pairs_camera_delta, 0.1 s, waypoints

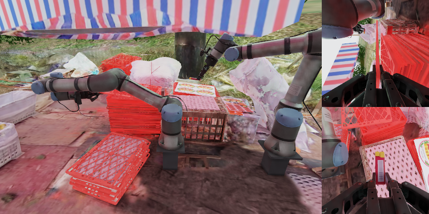R 270 -207 1197, -47 73 49, 33 -37 87, 23. L -428 -107 1232, 96 -10 25, -3 88 48, 9. Camera 791, 0 -92 -39

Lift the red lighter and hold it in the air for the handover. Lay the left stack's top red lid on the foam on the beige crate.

R: position x=+0 y=+0 z=+0 rotation rx=-0.1 ry=+0.5 rz=+0.1 grip=-23 | L: position x=+13 y=-7 z=-1 rotation rx=-0.1 ry=-0.1 rz=+0.0 grip=-9
